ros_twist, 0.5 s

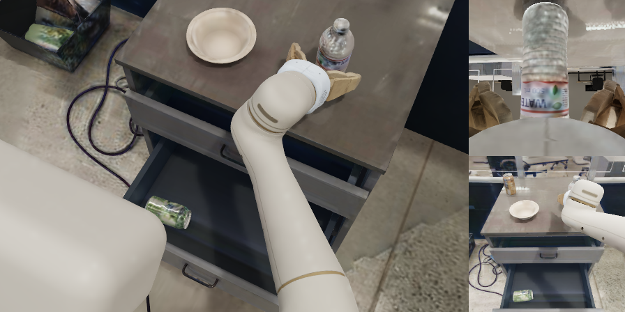R 683 -153 107, 88 -13 -46, 15 99 0, 125. Camera 43 -254 917, 42 19 -89, 42 -91 0

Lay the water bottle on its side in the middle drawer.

twist: {linear: {x: 0.059, y: -0.009, z: -0.034}, angular: {x: -0.01, y: 0.00, z: 0.00}}
gripper: {position: 0.086}
